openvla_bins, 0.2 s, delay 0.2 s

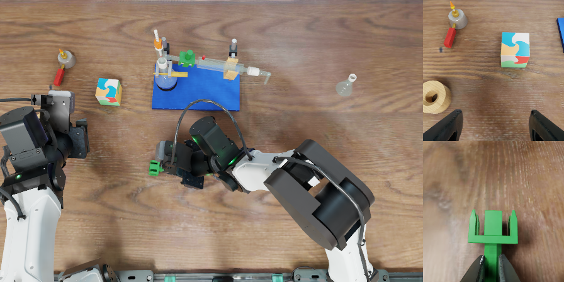R -105 67 913, -80 17 58, 6 -93 35, 11. L -294 -38 805, -2 -47 88, 100 4 4, 51. Camera 906, 1 -32 -95

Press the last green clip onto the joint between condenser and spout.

137 124 124 124 133 136 0 134 119 149 138 129 130 183
